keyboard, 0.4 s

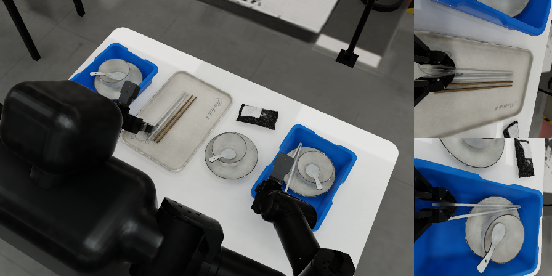R 220 1240 545, 24 87 44, 88 0 -47, 6. L -200 1261 802, 44 83 34, 82 -21 -54, 13. Camera 1285, 0 86 52, 100 0 0

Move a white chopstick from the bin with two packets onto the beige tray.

R> r16 w1 x6 L> a1 r9 w1
